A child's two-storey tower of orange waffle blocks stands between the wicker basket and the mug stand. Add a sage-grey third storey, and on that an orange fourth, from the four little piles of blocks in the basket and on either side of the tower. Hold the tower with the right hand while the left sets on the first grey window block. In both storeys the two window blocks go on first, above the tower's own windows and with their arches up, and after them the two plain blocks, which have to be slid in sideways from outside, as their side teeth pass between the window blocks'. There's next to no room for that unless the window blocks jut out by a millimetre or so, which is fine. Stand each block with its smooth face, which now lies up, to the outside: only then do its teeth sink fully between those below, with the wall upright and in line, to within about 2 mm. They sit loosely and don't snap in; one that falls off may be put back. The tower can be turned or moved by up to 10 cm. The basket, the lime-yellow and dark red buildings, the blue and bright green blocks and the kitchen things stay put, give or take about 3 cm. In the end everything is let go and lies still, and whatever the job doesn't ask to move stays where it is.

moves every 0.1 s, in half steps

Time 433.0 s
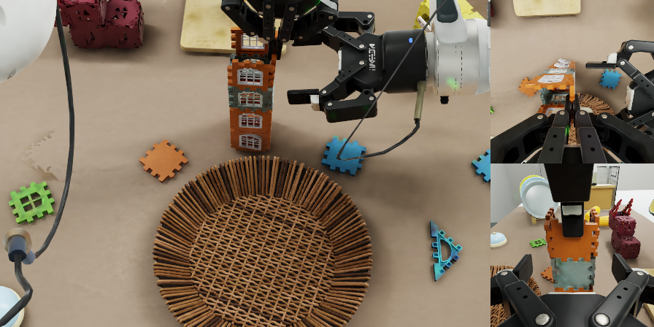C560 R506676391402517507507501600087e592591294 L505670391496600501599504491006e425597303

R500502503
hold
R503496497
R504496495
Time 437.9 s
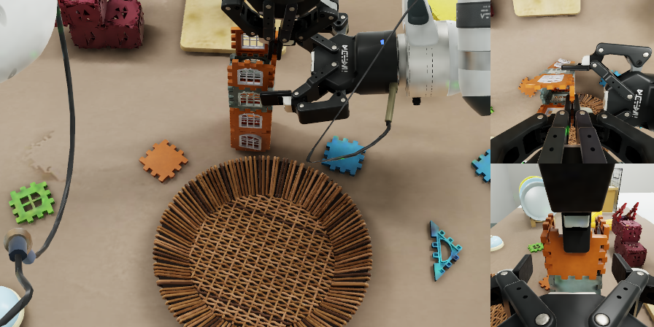C560 R498676391402516507507500600087e590592296 L505670391496600501599504491006e425597303

R482510506501502498490
R484508507501502498491
R485508506
R488508505
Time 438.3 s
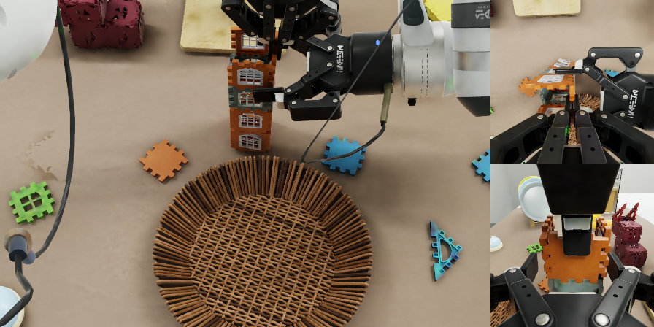C560 R497676391402516507507500600078e590593296 L505670391496600501599504491006e425597303

R491508505
R491508505
R492508506
R493508505
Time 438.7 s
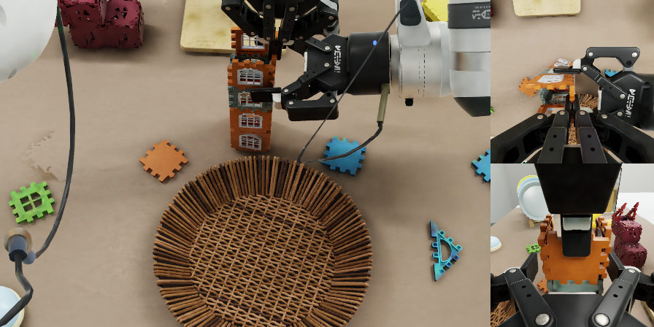C560 R496676391402517507507500600078e589593296 L505670391496600501599504491006e425597303

R495506503
R500504503
hold
R504500501
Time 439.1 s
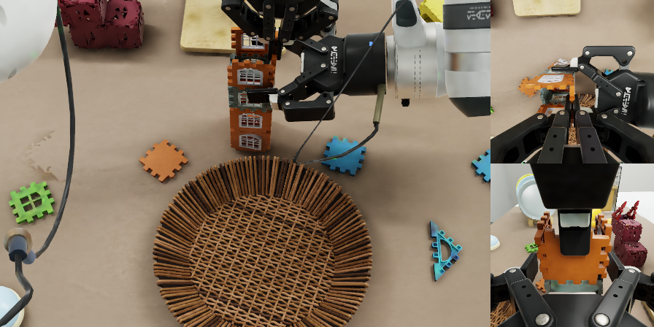C560 R495677392402517508508499600078e589593297 L505670391496600501599504491006e425597303

hold
hold
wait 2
R500498497500498500492
R501498498500498500492
